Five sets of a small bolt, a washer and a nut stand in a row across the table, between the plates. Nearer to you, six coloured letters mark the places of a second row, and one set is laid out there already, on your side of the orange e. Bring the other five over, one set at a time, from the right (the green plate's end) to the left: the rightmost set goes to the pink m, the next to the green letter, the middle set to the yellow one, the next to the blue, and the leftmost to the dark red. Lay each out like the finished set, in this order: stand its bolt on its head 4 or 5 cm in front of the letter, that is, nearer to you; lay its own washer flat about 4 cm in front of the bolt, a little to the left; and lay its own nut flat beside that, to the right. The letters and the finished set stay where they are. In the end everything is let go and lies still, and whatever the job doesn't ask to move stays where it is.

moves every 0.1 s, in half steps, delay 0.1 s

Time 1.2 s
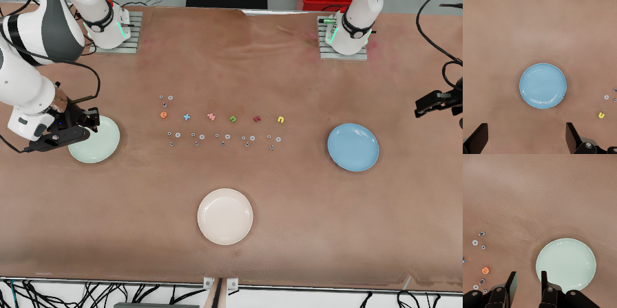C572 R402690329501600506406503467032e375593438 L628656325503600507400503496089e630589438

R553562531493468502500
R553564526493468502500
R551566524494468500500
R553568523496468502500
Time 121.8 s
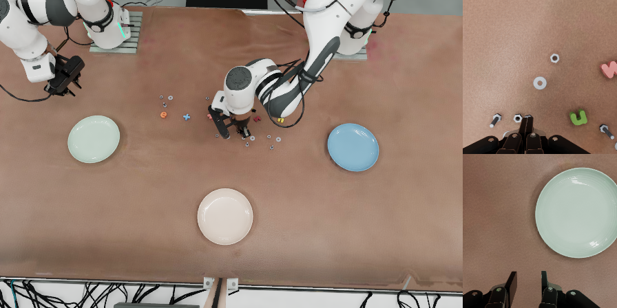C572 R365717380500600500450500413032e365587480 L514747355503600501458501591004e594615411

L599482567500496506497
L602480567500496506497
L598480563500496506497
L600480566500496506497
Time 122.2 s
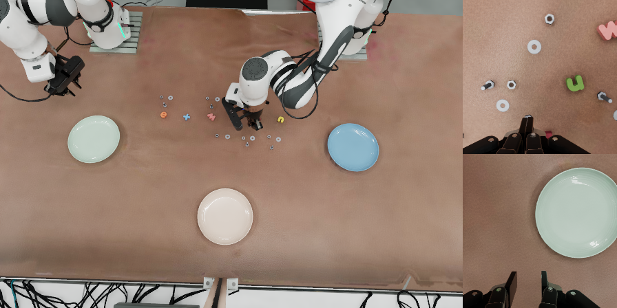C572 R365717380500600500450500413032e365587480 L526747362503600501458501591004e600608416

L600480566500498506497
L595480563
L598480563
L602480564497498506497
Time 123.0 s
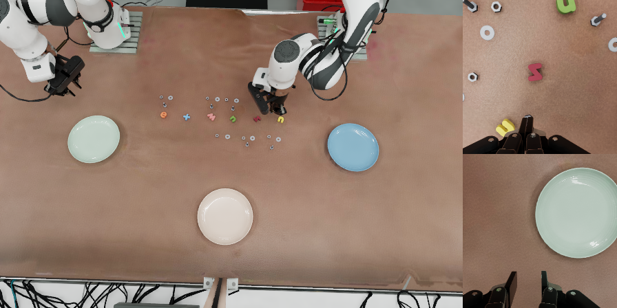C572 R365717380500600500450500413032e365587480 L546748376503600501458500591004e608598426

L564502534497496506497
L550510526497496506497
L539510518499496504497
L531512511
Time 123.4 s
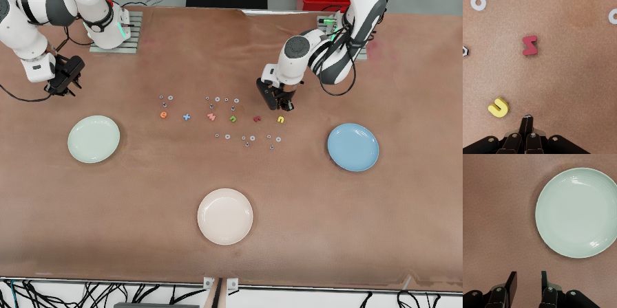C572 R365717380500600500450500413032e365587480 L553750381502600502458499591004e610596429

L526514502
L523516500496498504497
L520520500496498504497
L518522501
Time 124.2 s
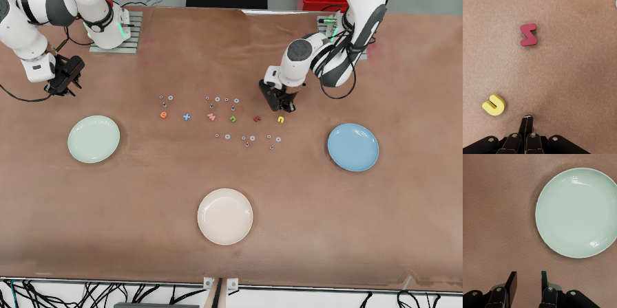C572 R365717380500600500450500413032e365587480 L555754382501600502459499591004e610597426

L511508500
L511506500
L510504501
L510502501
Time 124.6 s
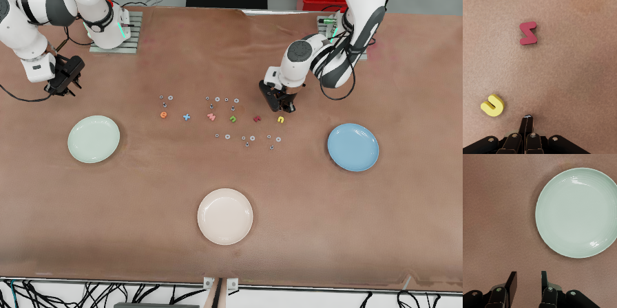C572 R365717380500600500450500413032e365587480 L555755382501600502459499591004e610597426

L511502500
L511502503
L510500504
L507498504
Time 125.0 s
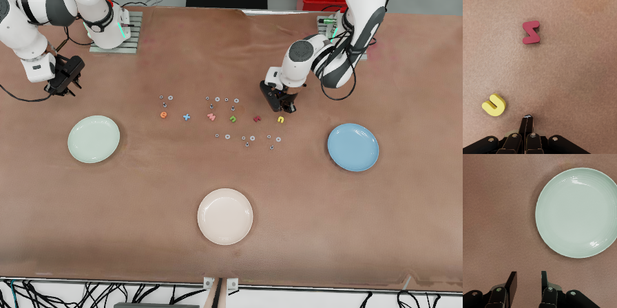C572 R365717380500600500450500413032e365587480 L555755381500600501457500590004e609598426

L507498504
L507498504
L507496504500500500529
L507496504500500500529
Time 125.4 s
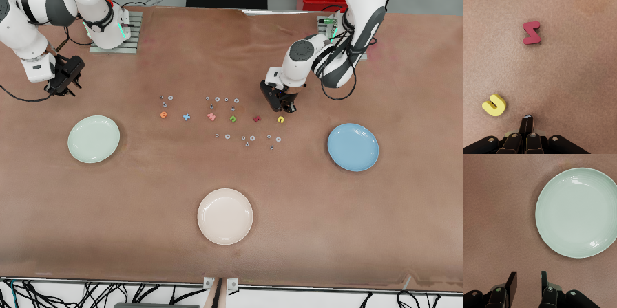C572 R365717380500600500450500413032e365587480 L555755381500600500457500590004e609598426

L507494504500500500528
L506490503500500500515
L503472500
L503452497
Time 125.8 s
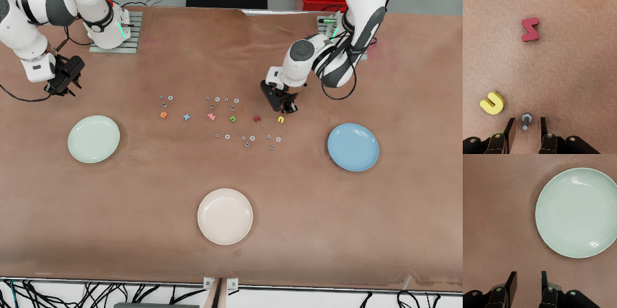C572 R365717380500600500450500413032e365587480 L556756382500600501457500590032e609597426

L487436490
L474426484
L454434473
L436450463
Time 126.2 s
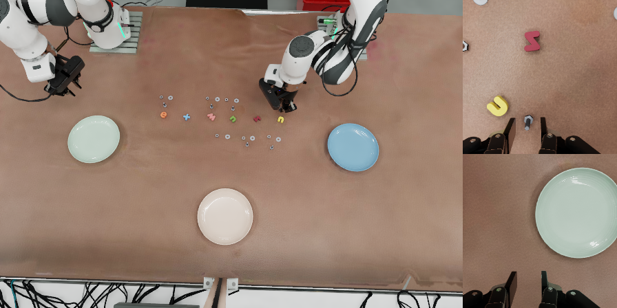C572 R365717380500600500450500413032e365587480 L552749380500600498457501590032e610596429

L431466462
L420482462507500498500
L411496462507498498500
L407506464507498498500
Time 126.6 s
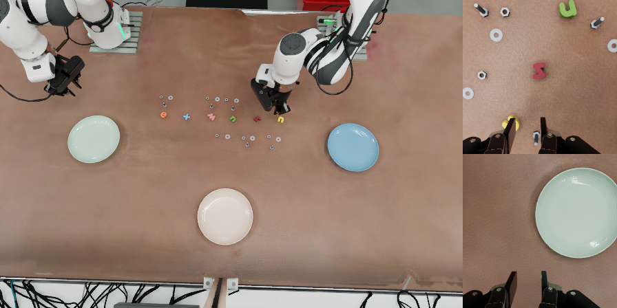C572 R365717380500600500450500413032e365587480 L543744373500600497458503591032e608597428

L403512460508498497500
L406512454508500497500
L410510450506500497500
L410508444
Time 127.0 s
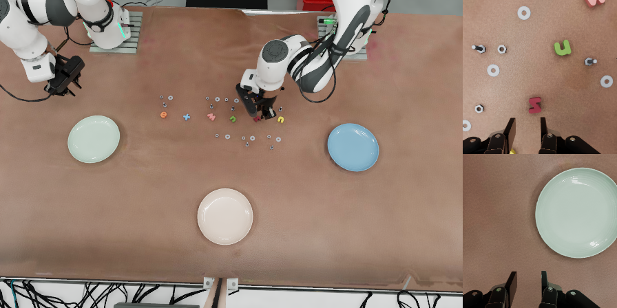C572 R365717380500600500450500413032e365587480 L531744369499600498457501590032e604601423

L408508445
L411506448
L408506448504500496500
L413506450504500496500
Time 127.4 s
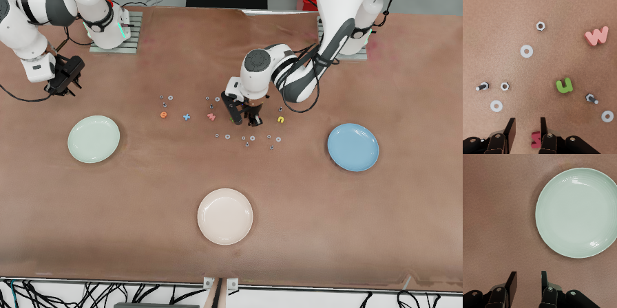C572 R365717380500600500450500413032e365587480 L519745362499600498457501591032e598608417

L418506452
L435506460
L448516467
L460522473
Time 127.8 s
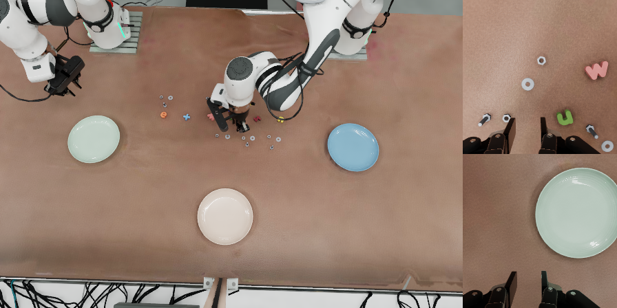C572 R365717380500600500450500413032e365587480 L507746356499600498458501591032e592616413

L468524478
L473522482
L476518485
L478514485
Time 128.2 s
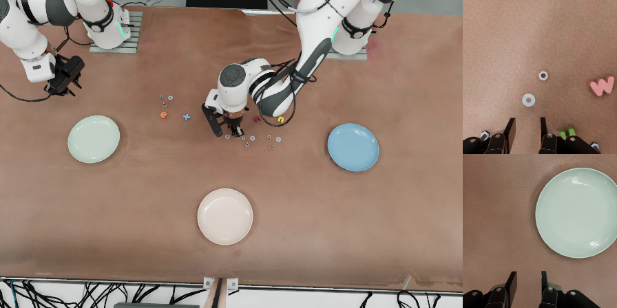C572 R365717380500600500450500413032e365587480 L504749354499600499458501591032e589620410

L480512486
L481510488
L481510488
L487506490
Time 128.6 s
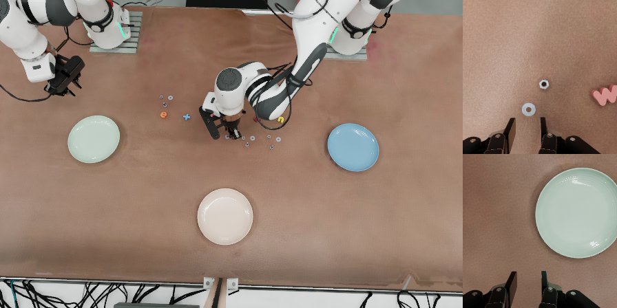C572 R365717380500600500450500413032e365587480 L502751353499600499458501591032e587623409

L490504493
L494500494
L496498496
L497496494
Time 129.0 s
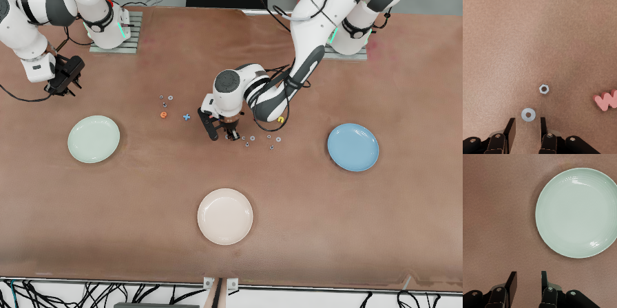C572 R365717380500600500450500413032e365587480 L501752352499600499458501591032e587624409

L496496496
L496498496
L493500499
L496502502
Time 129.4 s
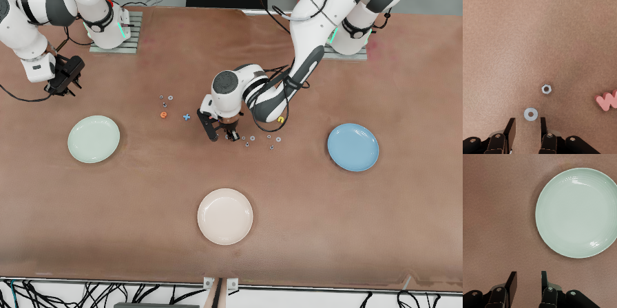C572 R365717380500600500450500413032e365587480 L501751351501600499457501590032e586625409

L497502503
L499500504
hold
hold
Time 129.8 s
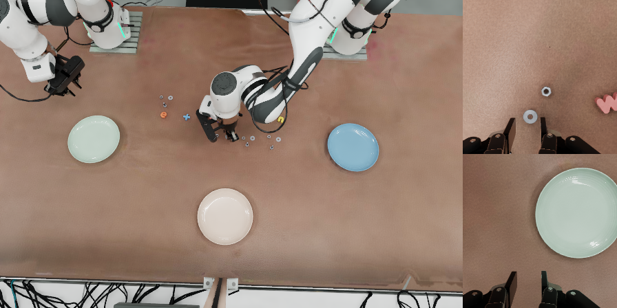C572 R365717380500600500450500413032e365587480 L500752351501600500457501590032e586626408

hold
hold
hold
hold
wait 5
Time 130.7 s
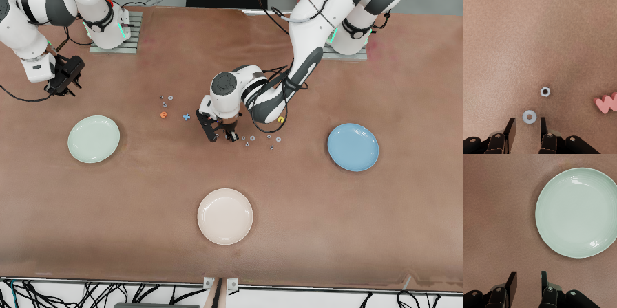C572 R365717380500600500450500413032e365587480 L500752351501600500457500590032e586626408

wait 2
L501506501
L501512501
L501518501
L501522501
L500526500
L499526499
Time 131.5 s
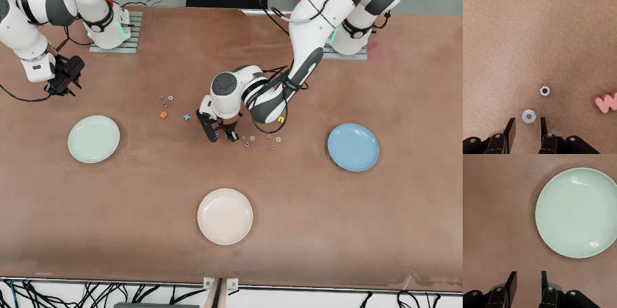C572 R365717380500600500450500413032e365587480 L501753352501600501457500590032e586626408

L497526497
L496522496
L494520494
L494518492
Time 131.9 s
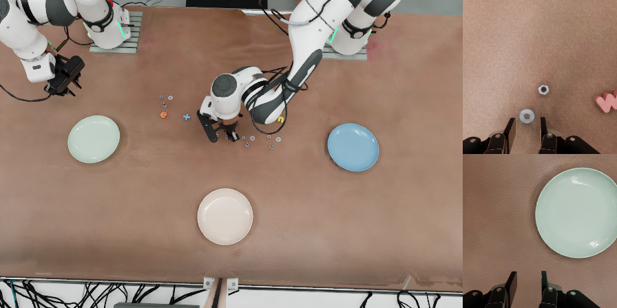C572 R365717380500600500450500413032e365587480 L501754353502600501457499590032e586627408

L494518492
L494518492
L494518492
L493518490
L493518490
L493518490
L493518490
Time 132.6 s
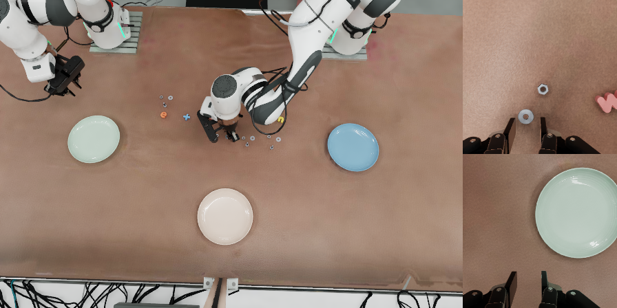C572 R365717380500600500450500413032e365587480 L501756353501600502457499590032e586627407

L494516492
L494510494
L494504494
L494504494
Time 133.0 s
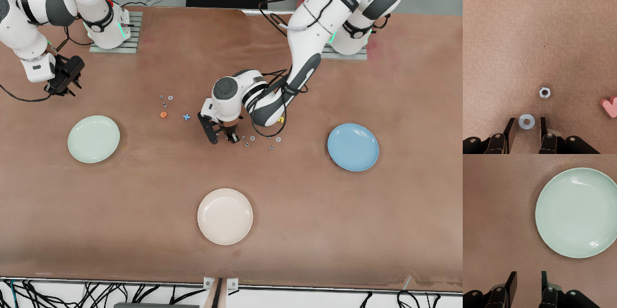C572 R365717380500600500450500413032e365587480 L501758352501600501457499590032e585629407

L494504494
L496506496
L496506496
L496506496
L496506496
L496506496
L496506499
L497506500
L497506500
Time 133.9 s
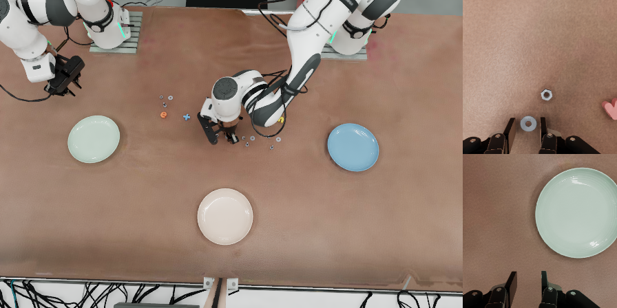C572 R365717380500600500450500413032e365587480 L501758352500600500458500591032e585629407

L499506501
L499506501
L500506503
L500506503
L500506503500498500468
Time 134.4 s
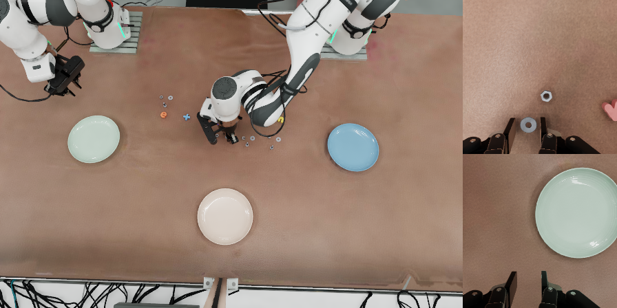C572 R365717380500600500450500413032e365587480 L500758352501600500458500591032e585629407

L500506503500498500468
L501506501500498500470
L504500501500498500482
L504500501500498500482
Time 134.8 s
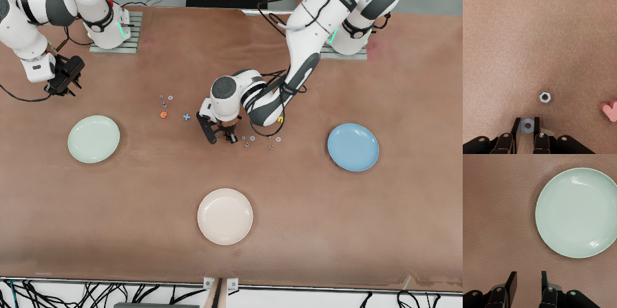C572 R365717380500600500450500413032e365587480 L500757352500600500458500591019e585629407

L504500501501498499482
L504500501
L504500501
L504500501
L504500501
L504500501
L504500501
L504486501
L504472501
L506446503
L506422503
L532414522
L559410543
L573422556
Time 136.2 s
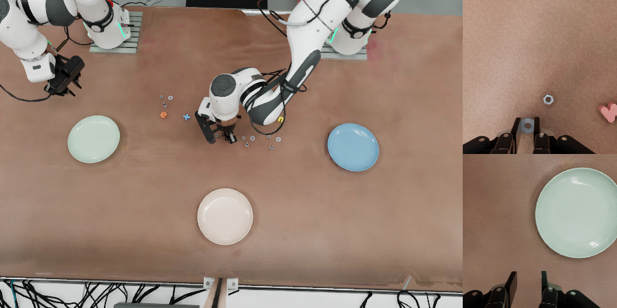C572 R365717380500600500450500413032e365587480 L499752350500600498458502591019e586625409

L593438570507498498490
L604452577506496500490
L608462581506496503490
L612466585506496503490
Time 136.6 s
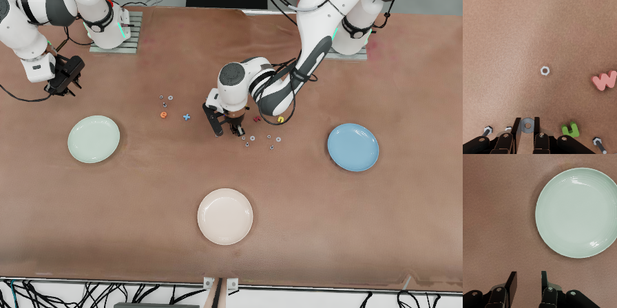C572 R365717380500600500450500413032e365587480 L509748356501600498459503591019e591617412

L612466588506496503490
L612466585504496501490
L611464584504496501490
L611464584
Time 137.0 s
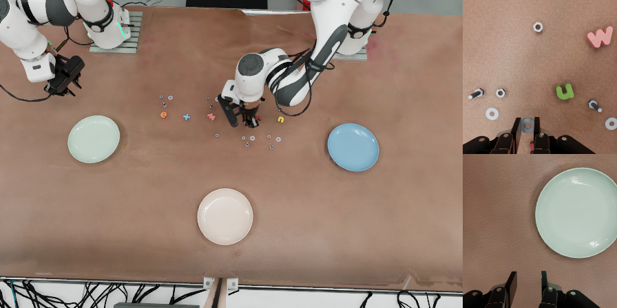C572 R365717380500600500450500413032e365587480 L522748365501600499459502591019e598608417

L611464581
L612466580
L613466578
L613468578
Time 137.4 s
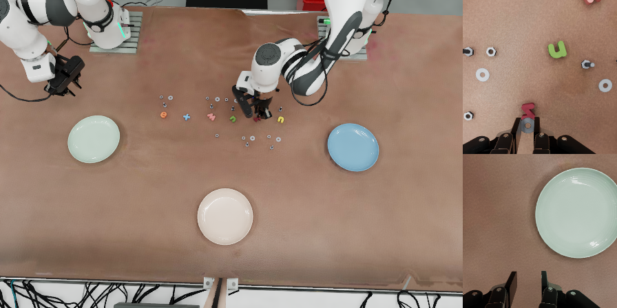C572 R365717380500600500450500413032e365587480 L534748374501600500458501591019e603601423

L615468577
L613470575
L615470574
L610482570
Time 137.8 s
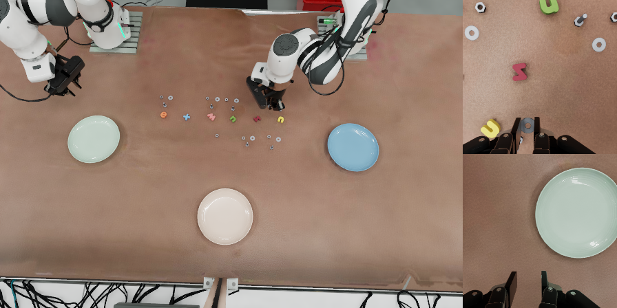C572 R365717380500600500450500413032e365587480 L544747381500600501458499591019e608597429

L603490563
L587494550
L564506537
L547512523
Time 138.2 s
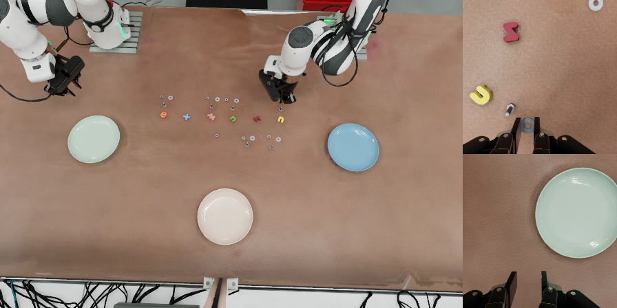C572 R365717380500600500450500413032e365587480 L555750389500600501458499591019e611593434

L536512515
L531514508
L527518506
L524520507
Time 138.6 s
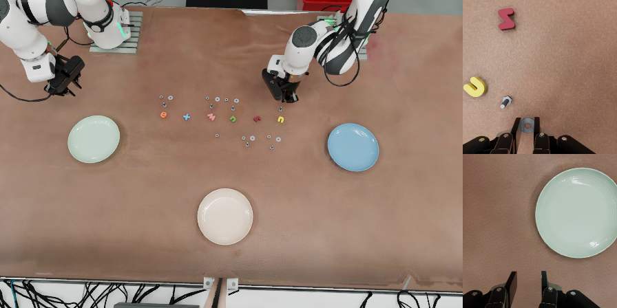C572 R365717380500600500450500413032e365587480 L557752390500600500459500591019e611594433

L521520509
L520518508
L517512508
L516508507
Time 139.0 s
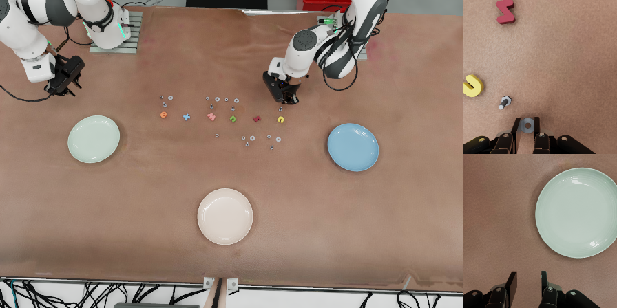C572 R365717380500600500450500413032e365587480 L558755390500600501459499591019e610595430

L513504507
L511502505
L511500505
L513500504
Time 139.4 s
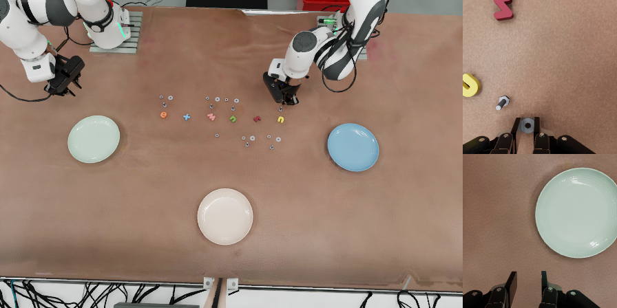C572 R365717380500600500450500413032e365587480 L558756390500600501459499591019e610596429

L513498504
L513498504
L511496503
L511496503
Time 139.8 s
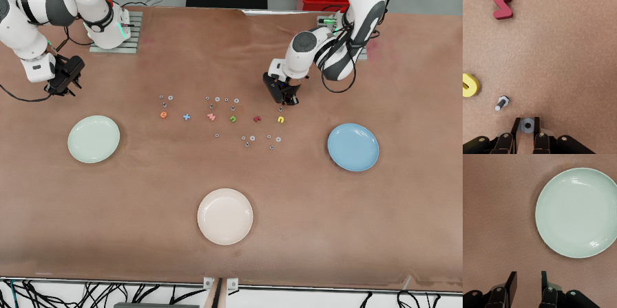C572 R365717380500600500450500413032e365587480 L559757390500600501459499591019e610596429

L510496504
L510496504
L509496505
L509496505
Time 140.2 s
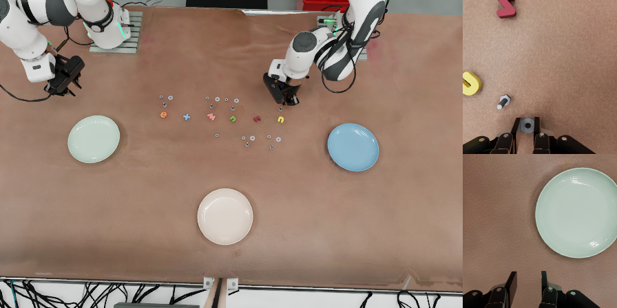C572 R365717380500600500450500413032e365587480 L559757390500600501457500590019e610596429

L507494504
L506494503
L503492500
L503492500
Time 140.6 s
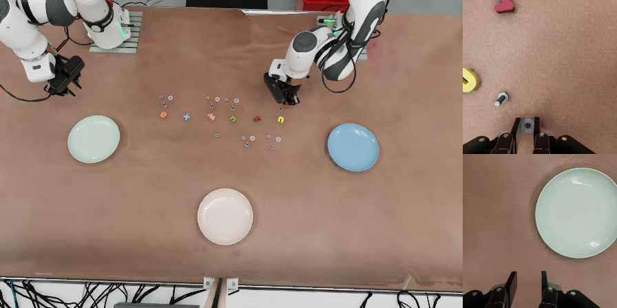C572 R365717380500600500450500413032e365587480 L560757391500600501457499590019e610596429

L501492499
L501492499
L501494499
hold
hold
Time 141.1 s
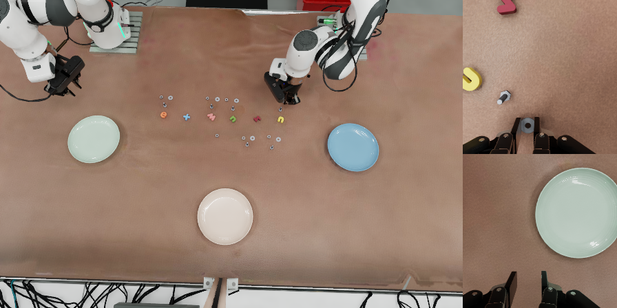C572 R365717380500600500450500413032e365587480 L560756391500600500457500590019e610595430

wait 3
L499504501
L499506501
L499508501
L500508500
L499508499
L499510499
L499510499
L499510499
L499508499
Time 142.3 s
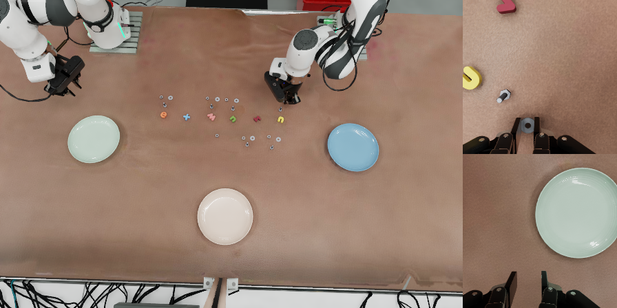C572 R365717380500600500450500413032e365587480 L560756391501600500457501590019e610595430

L497508500
L497508500
L497508500
L496506499
L496504499
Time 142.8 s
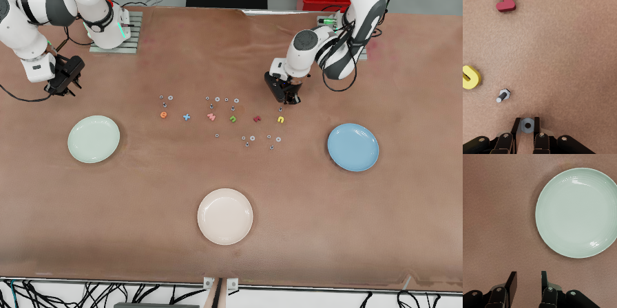C572 R365717380500600500450500413032e365587480 L560757391501600500457500590019e610595430

L496502496
L496500496
L497498494
L498500496
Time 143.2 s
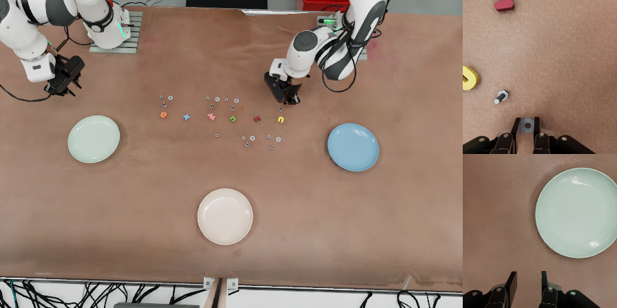C572 R365717380500600500450500413032e365587480 L560757391500600500457500590019e610596429

hold
hold
hold
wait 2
L500498500500500500514
